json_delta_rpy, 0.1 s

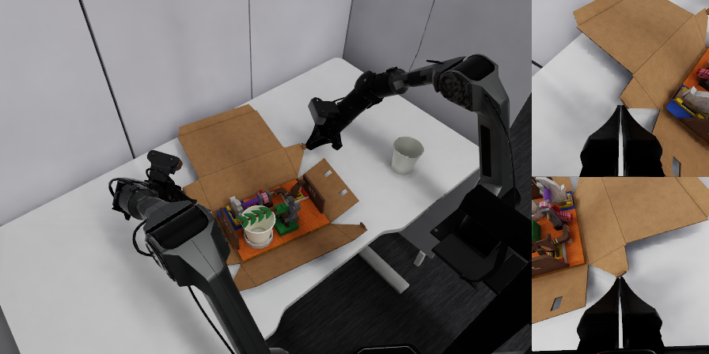R 436 -172 51, 28 58 -77, 89 -45 -2, 0. L 507 195 51, 34 -55 -77, -85 -53 0, 0. Camera -128 424 879, 51 -40 -76, -62 -79 0

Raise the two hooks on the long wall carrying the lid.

{"right": {"position": {"x": 0.5, "y": 3.9, "z": -0.2}}, "left": {"position": {"x": -0.4, "y": -3.6, "z": 0.1}}}
